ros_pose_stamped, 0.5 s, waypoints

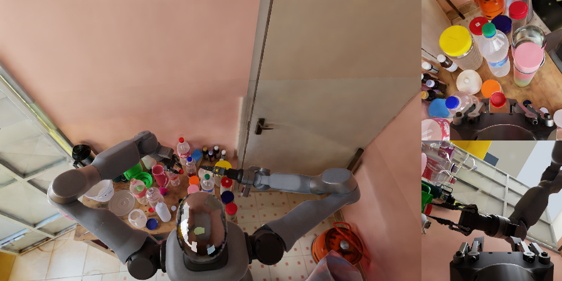R 379 -5 399, 24 95 19, -46 -6 88, 45. L 439 110 262, -3 -37 -93, -89 43 -15, 28. Camera -157 -23 1407, 56 -3 -83, -9 -100 -2
right_pose: {position: {x: 0.3793, y: -0.0049, z: 0.3988}, orientation: {x: -0.062, y: 0.631, z: 0.726, w: 0.265}}
right_gripper: {position: 0.0450}
left_pose: {position: {x: 0.4388, y: 0.1105, z: 0.2624}, orientation: {x: 0.512, y: -0.838, z: 0.156, w: 0.111}}
left_gripper: {position: 0.0281}

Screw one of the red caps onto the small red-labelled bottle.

right_pose: {position: {x: 0.3831, y: 0.0283, z: 0.3805}, orientation: {x: -0.057, y: 0.512, z: 0.813, w: 0.274}}
right_gripper: {position: 0.0446}
left_pose: {position: {x: 0.4120, y: 0.1041, z: 0.3605}, orientation: {x: 0.449, y: -0.813, z: 0.295, w: 0.224}}
left_gripper: {position: 0.0122}
